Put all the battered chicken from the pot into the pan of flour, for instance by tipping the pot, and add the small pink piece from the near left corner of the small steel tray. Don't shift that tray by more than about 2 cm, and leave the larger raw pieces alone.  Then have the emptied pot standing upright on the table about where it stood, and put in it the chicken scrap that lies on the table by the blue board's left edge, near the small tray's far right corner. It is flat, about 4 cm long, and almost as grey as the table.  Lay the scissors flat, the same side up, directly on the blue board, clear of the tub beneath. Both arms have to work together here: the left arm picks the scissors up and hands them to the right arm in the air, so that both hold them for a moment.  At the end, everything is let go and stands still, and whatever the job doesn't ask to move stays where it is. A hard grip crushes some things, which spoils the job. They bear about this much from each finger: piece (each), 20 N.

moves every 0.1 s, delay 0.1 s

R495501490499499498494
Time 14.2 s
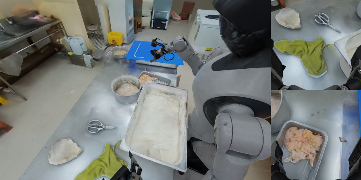C548 R532636464420559512514498599121e639651440 L479634273431525568570497572121e588654253

R490503479499499497494
R480505457498497494480e489483522
R472507440497496491483e477476530
R470507433499495489473
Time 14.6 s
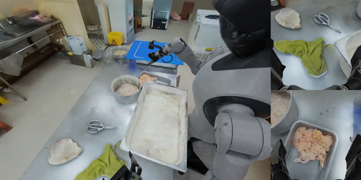C548 R525639449426566508513503599102e632647445 L479634273431525568570497572121e588654253

R468505432498495489482
R465504430497494490473e440476514
R465504429496495491481e441463516
R467506434500495489472
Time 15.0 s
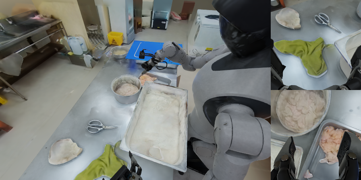C548 R514642425435576500508506599075e614639450 L479634273431525568570497572121e588654253

R467507435503495488482
R467508435509495485489
R468509436514495482500
R468508443518495482500
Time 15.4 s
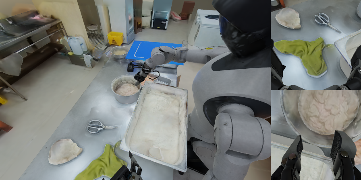C548 R500648395457590503503498600052e584615445 L479634273431525568570497572121e588654253

R469507445520495483500
R478505460515496488500
R485501473510497493500
R493501489505499497500
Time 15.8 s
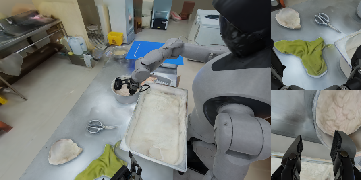C548 R491651379474595519495479598052e564595426 L479634273431525568570497572121e588654253

R497500496
hold
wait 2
R498509503
R497518505
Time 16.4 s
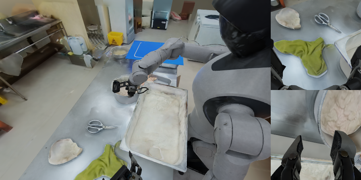C548 R489651378474594521495477597052e562594422 L479634273431525568570497572121e588654253

R497531508
R495538510e500510499
R494540510e499509496
R492536512
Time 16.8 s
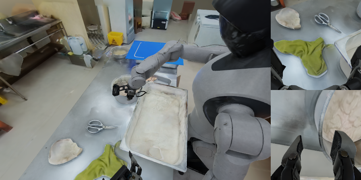C548 R487664381474594521495477597052e562599422 L479634273431525568570497572121e588654253

R494528506
R497523503
R498512500500500499460
R500505500500500499460
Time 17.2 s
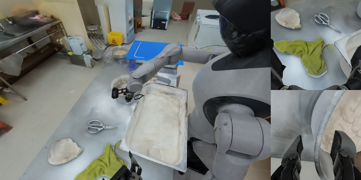C548 R485673383475594521495477597040e562602420 L479634273431525568570497572121e588654253

R501501499500500499461e498493498
R501501499500500499480e499493498
R499499501501500500493
R499499501501500501493
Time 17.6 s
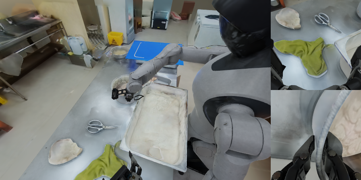C548 R485674382476595521495477597009e562601419 L479634273431525568570497572121e588654253

R499499500500500501493
hold
hold
hold
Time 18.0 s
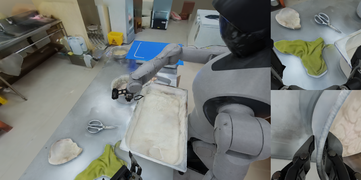C548 R485674383475595521495477597009e562601419 L479634273431525568570497572121e588654253

R498489501
R497478501
R495454501
R493436501498500501492
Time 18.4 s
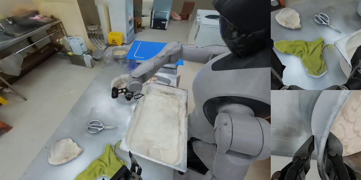C548 R485669383477595521494477597010e562597420 L479634273431525568570497572121e588654253

R491423501
R492420502498500501492e504451497
R498427495497500501492e506452494
R503433489497500502492
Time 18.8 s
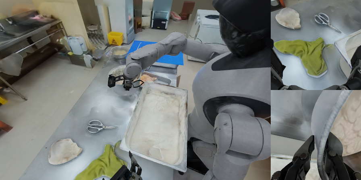C548 R484638382477596516494482598010e563581420 L479634273431525568570497572121e588654253

R518453471496499500492
R529467454493498499492
R540480441492496498492
R543483439492497499492e504482492
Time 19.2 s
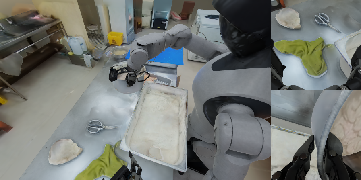C548 R495625367479597508493491599010e565571417 L479634273431525568570497572121e588654253

R544484439492497499492e504482489
R542484441493496499492
R542484440492497499492
R544484438491497498492
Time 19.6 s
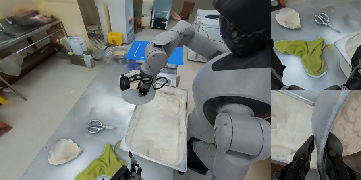C548 R512620342483598494489504599010e567563412 L479634273431525568570497572121e588654253

R544484441494498499492e525447466
R543484441494498500492e525455464
R541485442493499500492
R537486446492500500492
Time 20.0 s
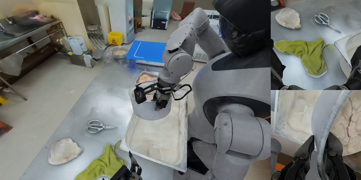C548 R529614318486597482488516598010e573550402 L479634273431525568570497572121e588654253

R521488456486504499492
R510490463482508498492
R496492473478513497492e490513518
R491492477475515495492e491514524
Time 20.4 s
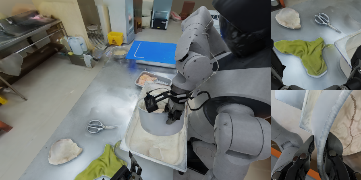C548 R534611303484591461499539592010e573550401 L479634273431525568570497572121e588654253

R488493485474515496492
R487494491474515496492
R490496503473511497492
R492498513472508498492e498530551
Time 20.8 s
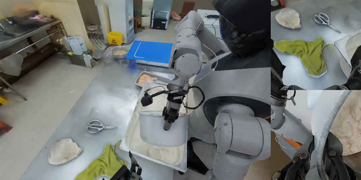C548 R530610298477572434516570570010e570559414 L479634273431525568570497572121e588654253

R491500524473507500492e502538557
R490500529473506501492
R492500531472505500493
R494501531472504500494
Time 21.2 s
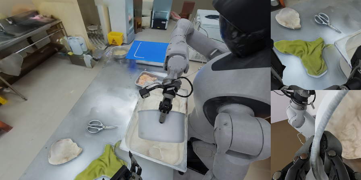C548 R527611308469542414518591538007e572574434 L479634273431525568570497572121e588654253

R497501532475503500494
R499502534477502500494
R502500535478501501494e526546532
R503500536479501501494e529544528
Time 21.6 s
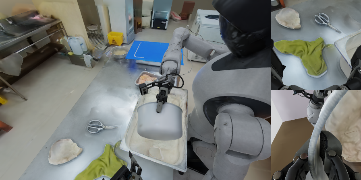C548 R527613321467512406516599507007e580591448 L479634273431525568570497572121e588654253

R503496535480501501494
R503493534481501501494
R503492531482500501494
R503491529482500502494
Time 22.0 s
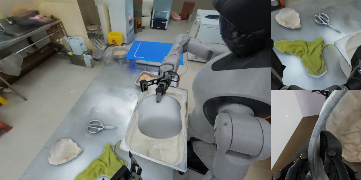C548 R528612332467489406514598484007e589602456 L479634273431525568570497572121e588654253

R500490526482501502494
R499490523482501502494e514527502
R499489519482500502494e509528498
R498489517482500502494
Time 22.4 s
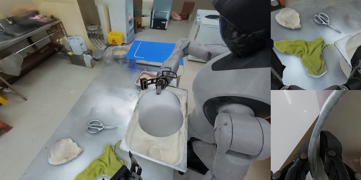C548 R529609341468466412511592461007e595611457 L479634273431525568570497572121e588654253

R497492513485500501494
R499492509488500501494
R500495504493500501494
R500498501
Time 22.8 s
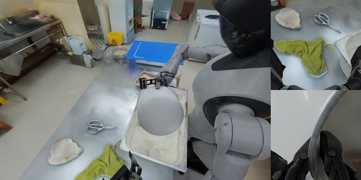C548 R528606346468450420508583445007e596618456 L479634273431525568570497572121e588654253

R500498500
R500497500
R501497500
R501497500
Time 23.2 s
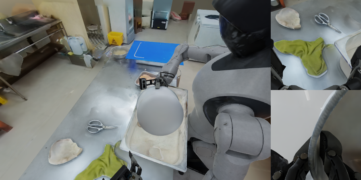C548 R528606346468449420508583444007e596619455 L479634273431525568570497572121e588654253

R501498500
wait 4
R498495493506499499494
R495490487512499499494
R492481479521498499494
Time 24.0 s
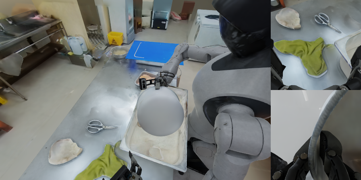C548 R527605344468454417510585448007e595616456 L479634273431525568570497572121e588654253

R490476473528497499494
R489470471530496501494
R489469470529496501494e477451489
R486475479529496501494e479453485
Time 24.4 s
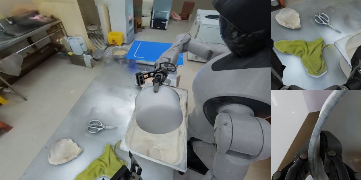C548 R523597332473496404518598491007e588596455 L479634273431525568570497572121e588654253

R483480488529496502494
R478490504529497503494
R476497515529497504494
R471508528530498504494
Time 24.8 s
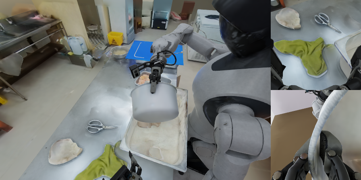C548 R517594332480536409515593533007e582579448 L479634273431525568570497572121e588654253

R470513535530498505494e495468482
R469515539530498505494e495471479
R470514538529498504494
R470516538530498504494
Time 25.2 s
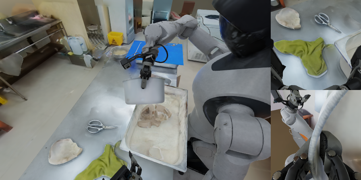C548 R507600345482570431508571570007e579565439 L479634273431525568570497572121e588654253

R470517539530498504494
R469523541529498504494
R469529542529498504494
R469540544528499504494
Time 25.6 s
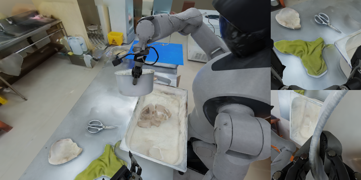C548 R497609360482591463500537593007e576557426 L479634273431525568570497572121e588654253

R468546545527498504494
R471553544524498502494e481517481
R472556541522499502494e480525484
R481563529516500501494
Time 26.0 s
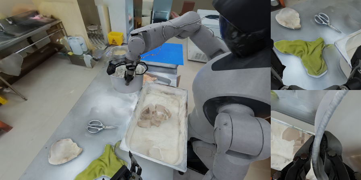C548 R487626374479597492495507600007e570559418 L479634273431525568570497572121e588654253

R486567521511500501494
R493571513506500501494
R497574509503501501494
R501564506e490542506
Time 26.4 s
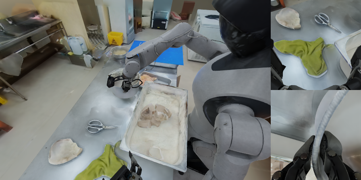C548 R482652380477597504494495600007e564571416 L479634273431525568570497572121e588654253

R501552505e492539505
R498533503
R497521506
R496508507
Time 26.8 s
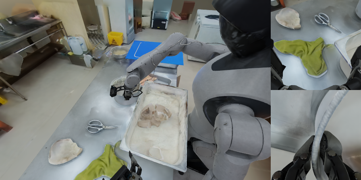C548 R483671380478597504494494600007e561584417 L479634273431525568570497572121e588654253

R498504506
R498501506
R498501506
R498501506
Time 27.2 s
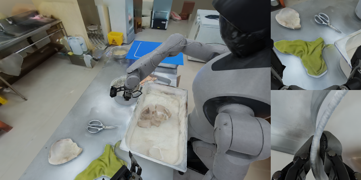C548 R483672380478597504494494600007e561585417 L479634273431525568570497572121e588654253

R498501506
R498500505
R498500504
R498500503
R499500502
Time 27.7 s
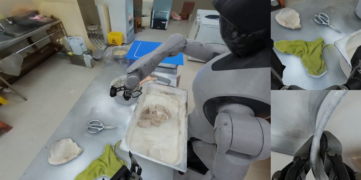C548 R482672381477597505495494600007e561585417 L479634273431525568570497572121e588654253

hold
hold
hold
R500500500500500499539
R500500500500500499539
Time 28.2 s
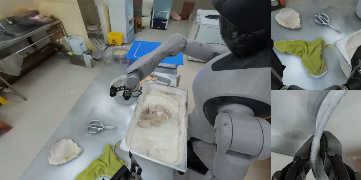C548 R482672381477597505495494600014e561585417 L479634273431525568570497572121e588654253

R500500500500500500531
R501500498500499500512
R504489498
R506478499
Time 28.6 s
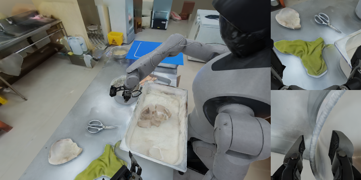C548 R482672381477597505494493600045e561584417 L479634273431525568570497572121e588654253

R509459500
R512446500
R512453518504496508500
R512468535509491514500e527475542
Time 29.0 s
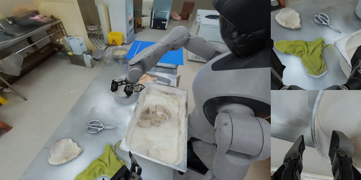C548 R487654383473596507492491599045e567574424 L479634273431525568570497572121e588654253

R517485554513488516500e534485552
R517492560514487519500
R519496566515486520500
R520497566515486519500
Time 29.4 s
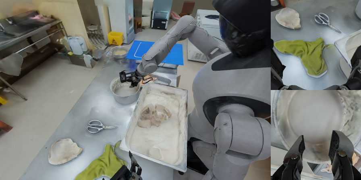C548 R492650405445581518479465591045e581568442 L479634273431525568570497572121e588654253

R521498566514487518500
R521499564514487518500e555510543
R528504553511485514500e558515539
R534511541507484509500
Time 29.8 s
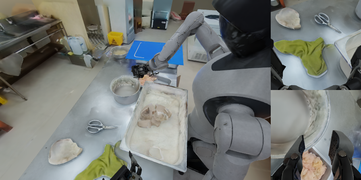C548 R500649428422560517472441575045e601568457 L479634273431525568570497572121e588654253

R543517521504481501515
R549521507501479495515
R553523493499477491522
R555524488498477488514e550513508
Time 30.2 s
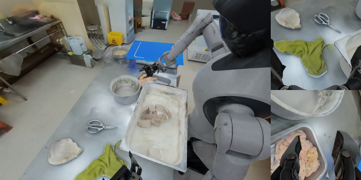C548 R520658431423563493446441560063e622571464 L479634273431525568570497572121e588654253

R552522483494479488517e543516506
R546518483490482489510
R540515482484485488506
R534512484480489487500
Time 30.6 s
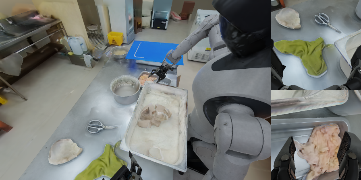C548 R540666421443573462420461546080e634575466 L479634273431525568570497572121e588654253

R530511484478491486500e501513503
R531512483477491486500e493515504
R519515487483495491500
R510520492492498494500
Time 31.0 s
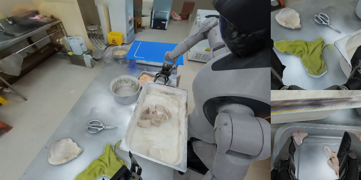C548 R550670415460566436411487543080e634579467 L479634273431525568570497572121e588654253

R505513495497498497500
R501505498
hold
hold
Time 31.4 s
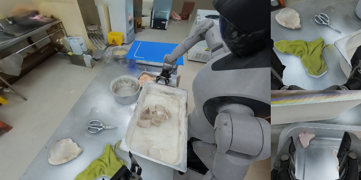C548 R552674413464564432409493541080e629580468 L479634273431525568570497572121e588654253

hold
hold
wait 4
R501503500
R501505499
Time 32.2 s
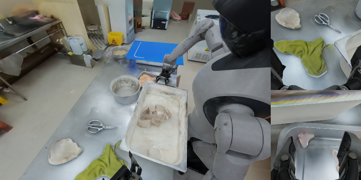C548 R552674413463564432409492542080e629581468 L479634273431525568570497572121e588654253

R502506499
R501506499
R501506499
R502506499
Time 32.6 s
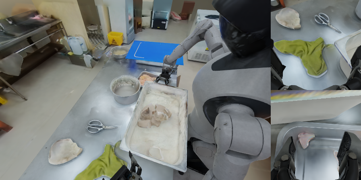C548 R552676413463564432409492542080e628581468 L479634273431525568570497572121e588654253

R502506498500499499500
R501507498
R501507499
R502507499500499500495
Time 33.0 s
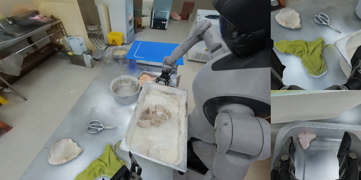C548 R552679412464564432409493541080e626582468 L479634273431525568570497572121e588654253

R502507499501499500495
R501506499
R502506499
R502507499500499500500
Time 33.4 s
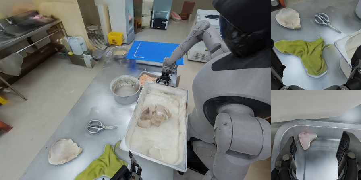C548 R553681412465564432409493541076e624583468 L479634273431525568570497572121e588654253

R502507499
R501507499
R501507499
R501507499
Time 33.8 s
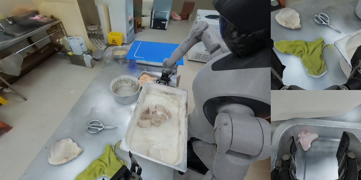C548 R553684412465564432409493540076e622584468 L479634273431525568570497572121e588654253

R501507500
R501507500
R501506500
R501506500
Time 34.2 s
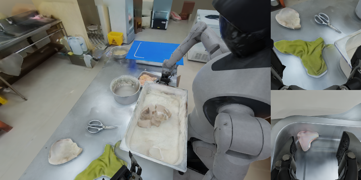C548 R553686412465564432409493540076e621585468 L479634273431525568570497572121e588654253

R501507500
R501507500
R502507499
R500500500
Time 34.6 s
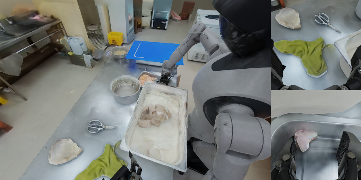C548 R552687411464563431409492540075e619586468 L479634273431525568570497572121e588654253

R500500500500500500500
hold
hold
hold
